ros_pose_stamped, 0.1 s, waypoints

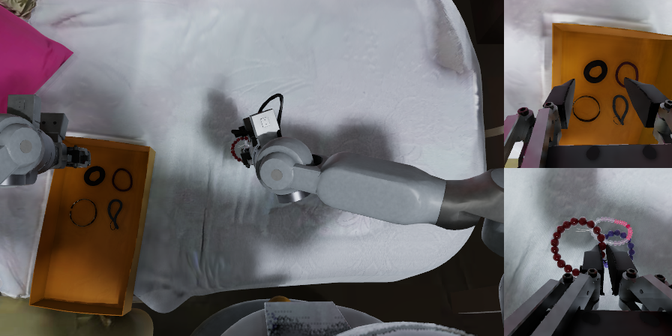R 480 56 72, 43 15 -89, 33 -94 0, 9. L 421 426 153, 26 0 -97, 0 -100 0, 55. Camera 100 64 1099, 31 0 -95, 0 -100 0
right_pose: {position: {x: 0.4796, y: 0.0561, z: 0.0722}, orientation: {x: -0.958, y: -0.161, z: -0.233, w: 0.040}}
right_gripper: {position: 0.0089}
left_pose: {position: {x: 0.4210, y: 0.4261, z: 0.1530}, orientation: {x: 0.992, y: 0.000, z: 0.129, w: 0.002}}
left_gripper: {position: 0.0553}

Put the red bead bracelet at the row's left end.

right_pose: {position: {x: 0.4579, y: 0.1132, z: 0.0471}, orientation: {x: -0.958, y: -0.164, z: -0.231, w: 0.040}}
right_gripper: {position: 0.0000}
left_pose: {position: {x: 0.4206, y: 0.4260, z: 0.1527}, orientation: {x: 0.991, y: 0.000, z: 0.130, w: -0.001}}
left_gripper: {position: 0.0560}
